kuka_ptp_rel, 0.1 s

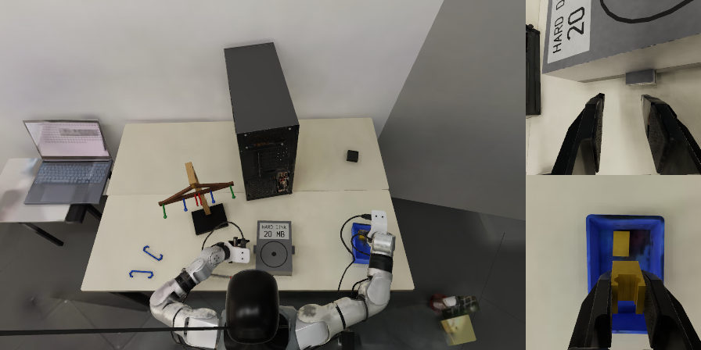R joints -55 -81 30 35 62 70 22, 307 -385 106, 45 -6 -89, -13 -99 0, 20. L joints -36 54 -42 -19 1 20 -36, 295 47 51, 43 -62 -65, -83 2 -56, 29. Camera -83 -37 1147, 53 2 -85, -1 -100 -3

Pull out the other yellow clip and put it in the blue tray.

R: PTP_REL {A1 3.20, A2 1.12, A3 -1.05, A4 0.35, A5 0.93, A6 -2.79, A7 -1.11}
R: GRIP(0.0)
L: GRIP(28.0)
